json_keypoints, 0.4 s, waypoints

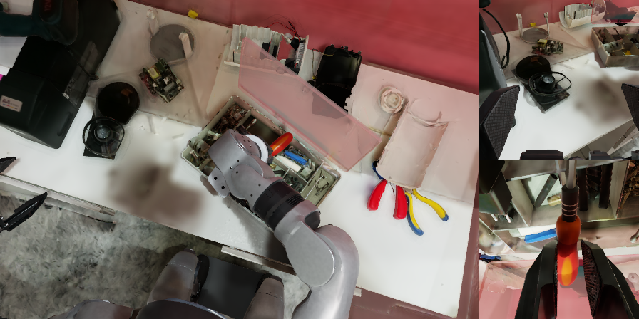R 340 -10 83, 32 -25 -92, 55 83 -3, 17. L 165 355 163, 85 -43 -28, -45 -89 2, 82. Camera 156 -17 760, 23 7 -97, 30 -96 0
{"right": {"points": [301.7, 19.5, 192.8, 329.6, -25.4, 83.5, 350.0, 5.3, 82.4]}, "left": {"points": [62.4, 407.0, 197.4, 142.1, 309.1, 164.4, 187.9, 400.5, 162.3]}}

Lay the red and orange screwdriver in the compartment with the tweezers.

{"right": {"points": [268.4, -63.4, 191.8, 298.4, -103.4, 82.3, 305.1, -84.8, 79.1]}, "left": {"points": [62.4, 407.0, 197.5, 142.1, 309.1, 164.5, 187.9, 400.5, 162.4]}}
